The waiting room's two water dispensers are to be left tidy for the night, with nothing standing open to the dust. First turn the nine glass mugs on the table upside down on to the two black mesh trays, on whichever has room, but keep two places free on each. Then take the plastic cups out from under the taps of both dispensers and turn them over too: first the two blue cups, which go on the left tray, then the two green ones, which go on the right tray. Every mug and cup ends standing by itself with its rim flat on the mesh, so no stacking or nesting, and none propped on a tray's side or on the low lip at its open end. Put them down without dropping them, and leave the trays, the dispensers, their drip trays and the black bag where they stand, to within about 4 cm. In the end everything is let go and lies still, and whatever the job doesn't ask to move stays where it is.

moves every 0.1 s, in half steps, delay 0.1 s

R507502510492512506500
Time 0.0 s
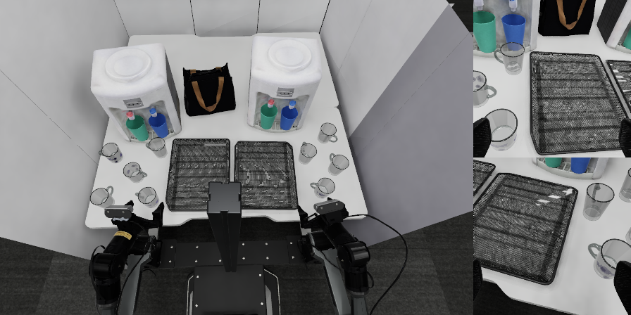C562 R570710319480560578596498527100 L434702314515549586598485491100

R517504521484522509500
R532510544471544519500
R545512560463562522500
R552518573461574524500
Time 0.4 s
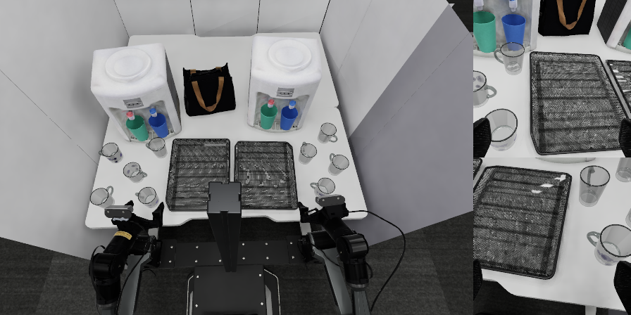C562 R573712323486568572599507513100 L434702314515549586598485491100

R556522575463578522500
R558532577465580518500
R560540577467582514500
R562554577469584510500
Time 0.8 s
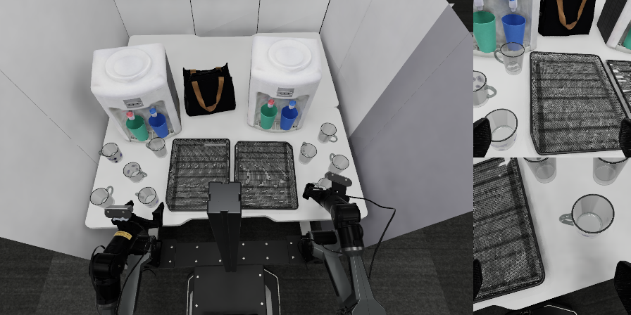C562 R580717333502582557595517473100 L434702314515549586598485491100

R560564575472584507500
R563582569474586503500
R563594565476586501500
R555592553482574499500
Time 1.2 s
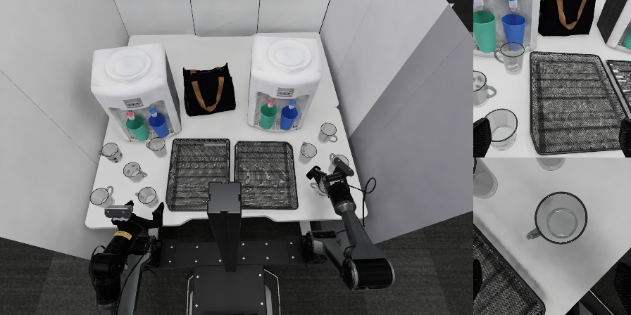C562 R589728344519592534571511430100 L434702314515549586598485491100

R548584541486562497500
R535562526490544495500
R527546517494532496500
R517524511498518496500
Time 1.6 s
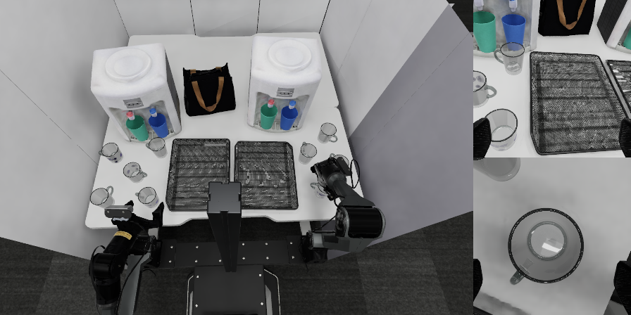C562 R597744351530595513539500408100 L434702314515549586598485491100

R512512507498510498500
R508502504
R508500504
R508500502
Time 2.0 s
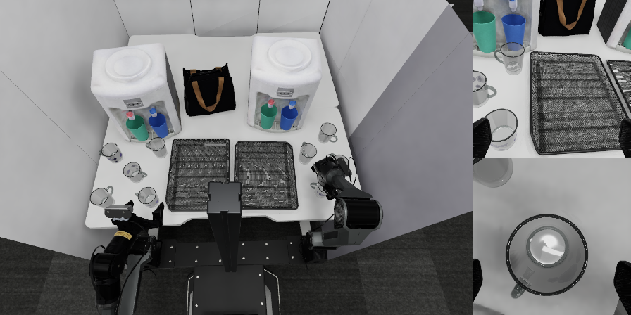C562 R598746352531595511533500406100 L434702314515549586598485491100

R506500500
R504500500
hold
hold
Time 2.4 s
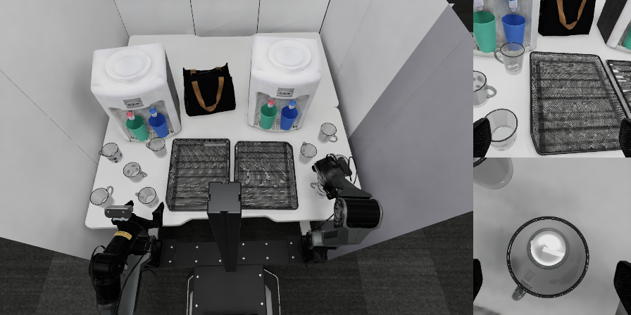C562 R598746352531595510533500406100 L434702314515549586598485491100

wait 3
R506522500
R512542503
R514556503
R512560501
R510548497
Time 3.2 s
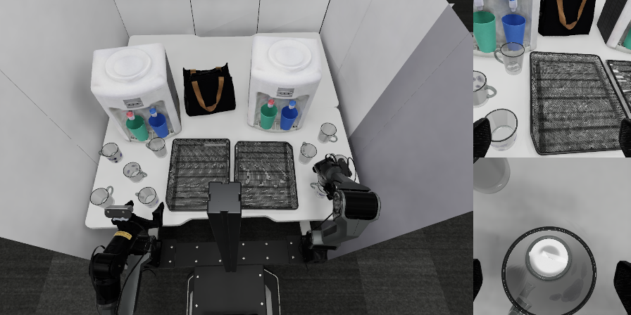C562 R601752353532594510533499405100 L434702314515549586598485491100

R506538494
R502522492
R501514490
R499508490
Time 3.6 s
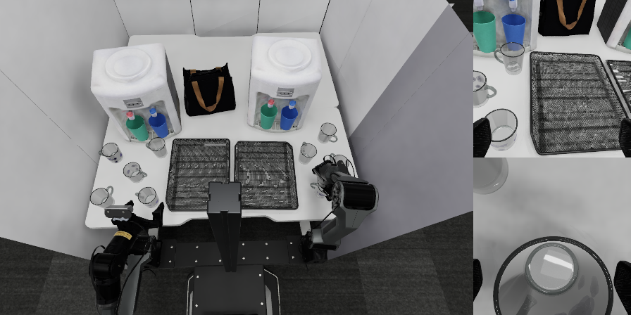C562 R602757354531594511533500406100 L434702314515549586598485491100

R499506490
R499506488
R499506488
R499504490
R498502496
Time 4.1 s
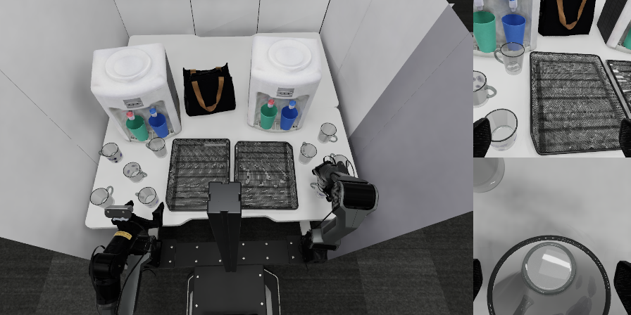C562 R602758353531594511533500406100 L434702314515549586598485491100

hold
hold
hold
R500500500500500498460 L493494518502494494500
R500500500500500498460 L486490535505488488500
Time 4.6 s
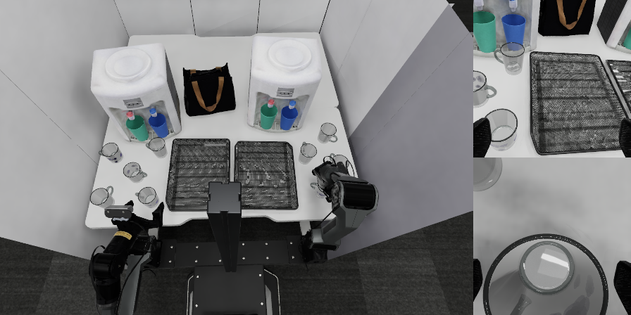C562 R602758353531594510533500406093 L434702314515548586598485491100

R500500500500500500460 L476478569509478476500
R500500498500500500460 L471470595514472469500
R498484500500498500460 L480466611520474461500
R498466502500500500460 L492464616524478459500
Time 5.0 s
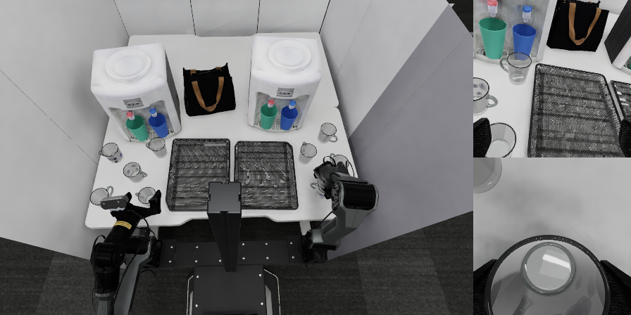C562 R602758353532594511532500405071 L430700324511543589596474501100

R477440515512490503490 L516468611526488455500
R458416532526482507490 L533470606526498453500
R417414554547468516490 L559476593525510451500
R389424562561458523490 L576482580523518449500
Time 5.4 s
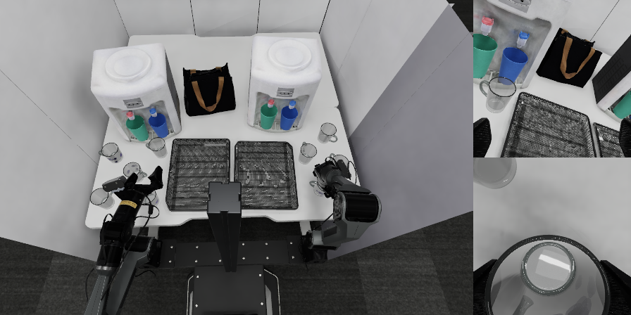C562 R598750354529594518537506407071 L433696341513530595588453503100

R363436559568452532490 L587488559517524449500
R347440554570448538490 L588494541511526450500
R338436542566448543490 L589500523504530454500
R332428533562448547490 L589506513500534456500
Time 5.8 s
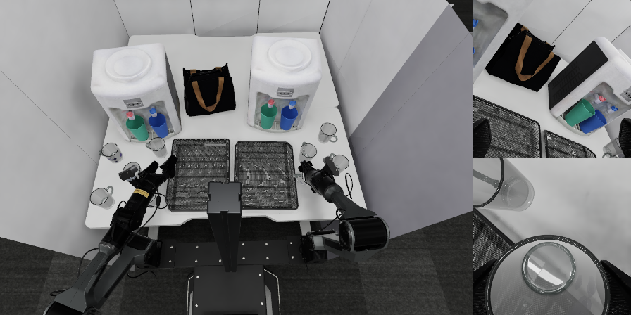C562 R577742361505585552555541427071 L446695351531517593572432488100

R339422520556450549490 L590510501498538458500
R345418508550452549490 L597512489494544460500
R350416492543454550490 L595514477490544461500
R351412480539452550490 L588514470486542461500
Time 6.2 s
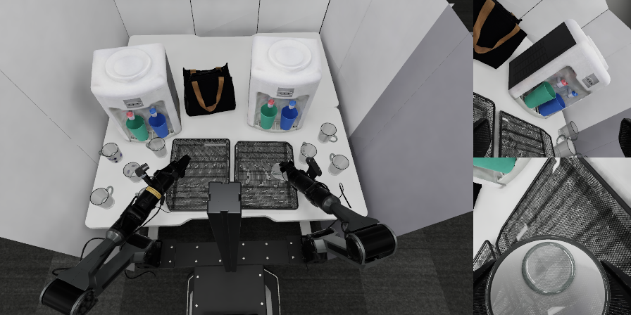C562 R553735362470567568557570456071 L460697351551509585552418478100

R358408467537452552490 L582514464484540463500
R362402457533452556490 L580514458482540463500
R371400443527452557490 L575514450478540465500
R375398432523452559490 L569514447476540467500
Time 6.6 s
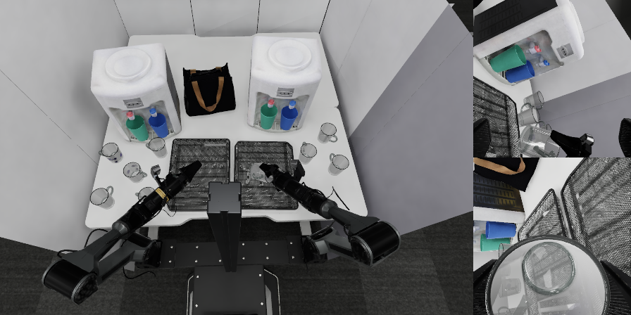C562 R531725356438545564545587482071 L473699346569505572530407477100

R386400420519450557490 L563514443474540469500
R394398410517450559490 L561514439474542469500
R416406418511456553490 L549510444475536473500
R434414427510462547490 L541506450477530477500
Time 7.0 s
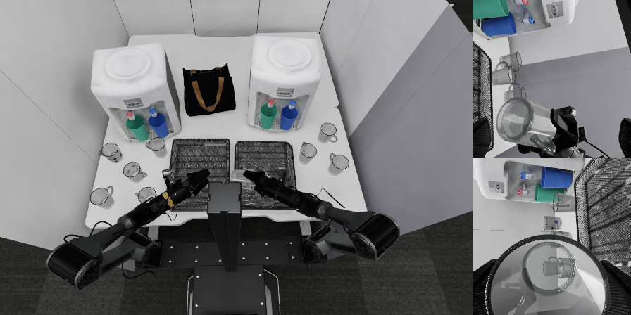C562 R513713343414521547522598497071 L483702338583501556510401487100

R457430446506472536490 L528504463483522483500
R468442458506478530490 L520502471487516487500
R481456477505488522490 L513502483492510492500
R489464487505494516490 L509502488494506496500
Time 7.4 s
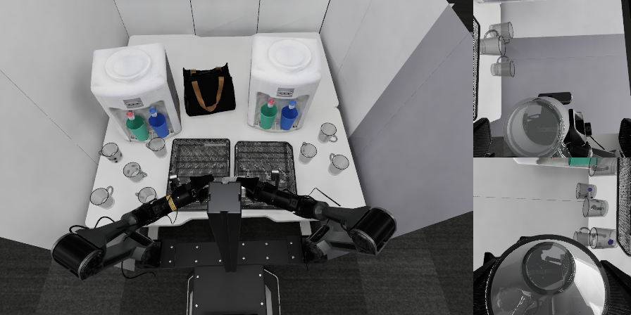C562 R507707335406508534508600500071 L487703333588499547501400495100

R494468496505496512490 L504502492496504498500
R496470500505498510490 L504502494
R496470502505500510490 L502502496
R496470502505500510490 L502502496
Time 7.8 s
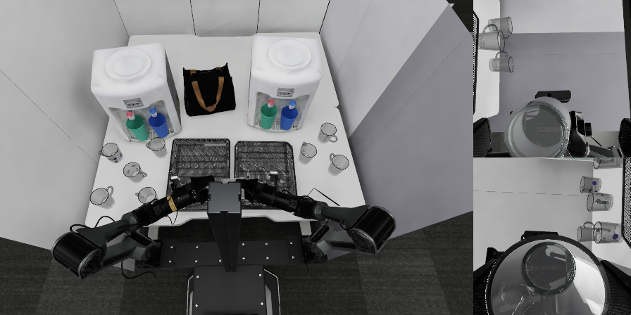C562 R505706333405506532506600500071 L487703332589498546500400497100

R498472502505500510490
R498476504506500508490
R498480504504500506490
R500488504
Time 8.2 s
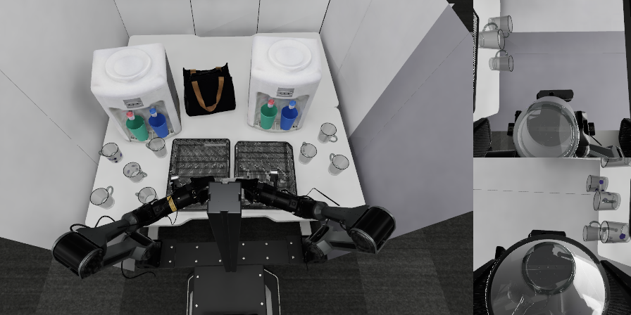C562 R505704332405502531503600501071 L487703332589498545500400497100

R500494502
hold
hold
hold
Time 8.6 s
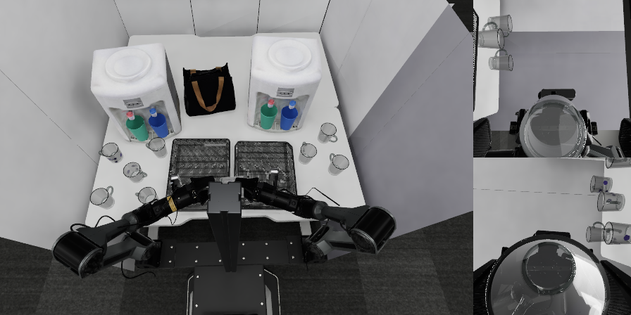C562 R505703333405501531501600502071 L488703332589498545499400498100

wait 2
L530500502500500500495
L558500501500500498495
L562496507502498500490
L553494519502492500490
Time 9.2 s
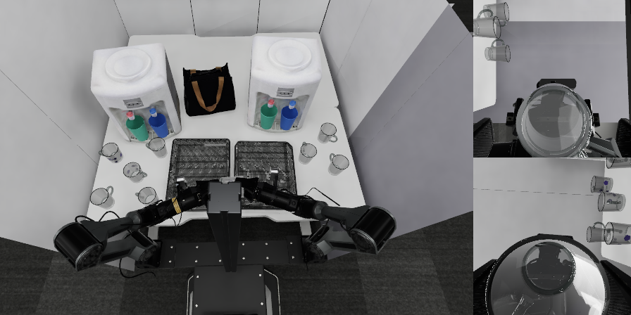C562 R505703333405501531501600502071 L494704329591498541498400498094

L533494518502492500490
L521496515502494500490
L509496514502494502490
L503496512502496502490
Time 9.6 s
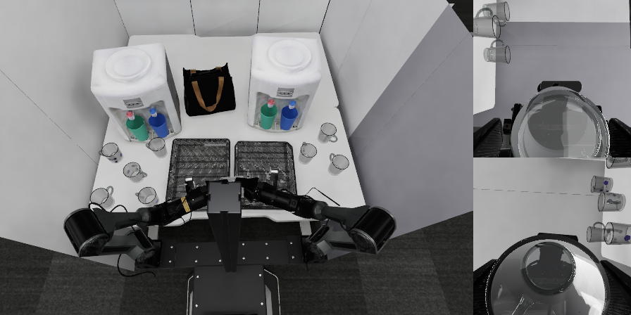C562 R505703333405501531501600502071 L499704330590498543499400499079

L501494510502496500490
L499496510502496500490
L499496510502496502490
L500496508502496502490
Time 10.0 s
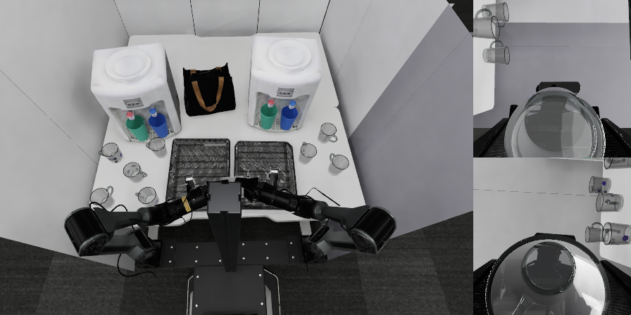C562 R505703333405501531502600501071 L500704330590498543498400498066

L500498508502496502495
L500498508502498502495
L500498506502498502495
L500498504502498500505
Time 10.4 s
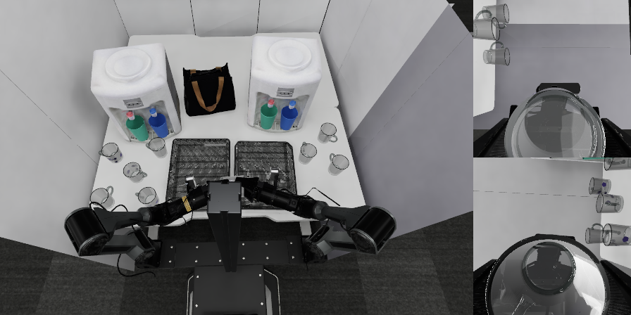C562 R505703333405501532502600501071 L500704331590498544499400498066

hold
hold
hold
R498500496500498500530 L498500502500500500490
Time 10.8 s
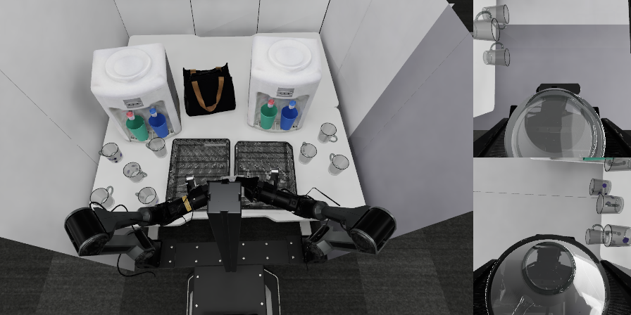C562 R505703333405501532502600502071 L500704331590498544499400498066

R498500498500498500530
R500500498500500500525
R502512500498500496506 L500494498
R502514500 L502492498
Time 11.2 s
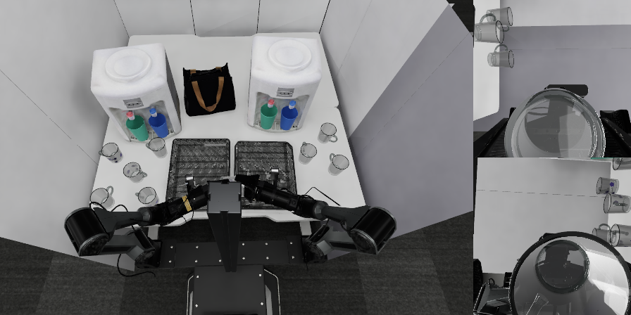C562 R505701333405498531499600503099 L500705331590500544501400498066

R502514500 L502492498
R502514502 L502492496
R530512510502506494500 L496488506508496502490
R557512513504510492500 L489486513518492509490
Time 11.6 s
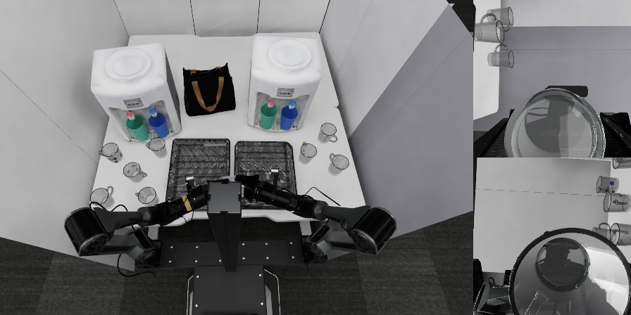C562 R505701333405498531499600503099 L500705332590500545501400498066

R588516551519530481500 L476482531531484524490
R604518585531548472500 L464480546538476534490
R613522610536560460500 L457480556542472542490
R616524618538566454500 L455480558542472546490
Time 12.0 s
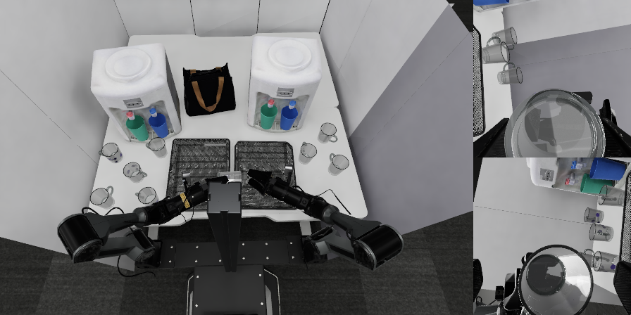C562 R519701342412502547509599514099 L496703336586504551515403483066

R622526612533568446500 L453486558537476552490
R631522611531568444500 L453490556533478554490
R643520603523568439500 L455498556527480557490
R651520596519566437500 L459504552525484561490
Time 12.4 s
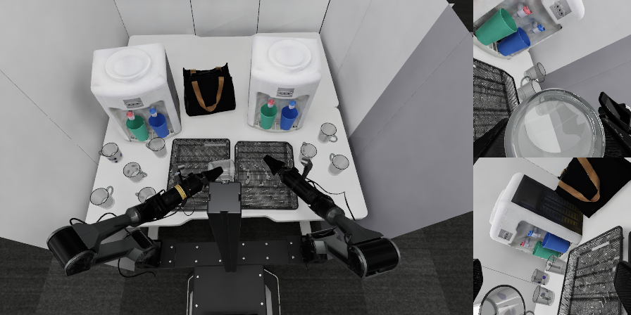C562 R535705358432511573539589523099 L490702345577514562540414470066

R658526580507564434500 L461512554519488563490
R665530569499562432500 L463518552513492565490
R670538553485558431500 L469530552505498566490
R672546539476554431500 L475544553499502568490
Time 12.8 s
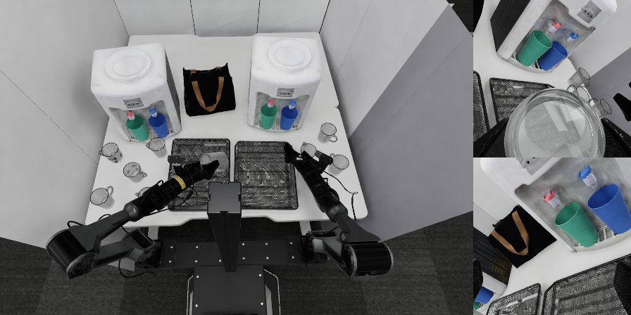C562 R563709373473524593577564506099 L483704354563534570572440464066

R671558523461546434500 L481564553490506570490
R668566511449540437500 L483576553486512573490
R658574498437528445500 L487590553478518571490
R651582490428520452500 L491602550473522567490
